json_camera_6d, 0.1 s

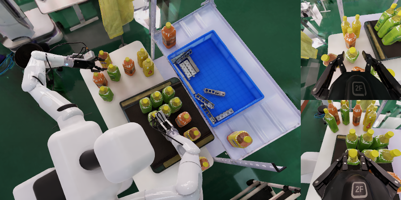R 28 95 1196, -38 -37 85, 85 -51 15, 30. L -319 -250 1310, 72 -7 69, 33 91 -26, 66. Camera 1446, 0 -27 -96
{"right": {"position": [0.028, 0.095, 1.196], "rotation": [-0.379, -0.773, -0.508, 0.846, -0.512, 0.150], "gripper": 0.030}, "left": {"position": [-0.319, -0.250, 1.310], "rotation": [0.611, -0.415, -0.675, 0.332, 0.907, -0.258], "gripper": 0.066}}

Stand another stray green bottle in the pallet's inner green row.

{"right": {"position": [0.022, 0.082, 1.207], "rotation": [-0.373, -0.768, -0.520, 0.846, -0.512, 0.149], "gripper": 0.000}, "left": {"position": [-0.319, -0.251, 1.310], "rotation": [0.609, -0.415, -0.677, 0.333, 0.907, -0.257], "gripper": 0.066}}
